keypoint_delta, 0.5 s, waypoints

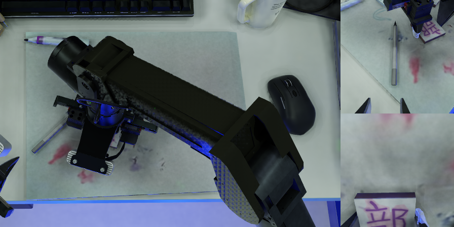R -31 856 305, 0 100 0, -96 0 27, 49. L -187 804 237, 53 60 60, 75 -1 -66, 27. Camera 874, 9 93 37, 100 -9 0

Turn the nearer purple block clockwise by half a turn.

R501499501441501456559501543 L500500500497500503504500497
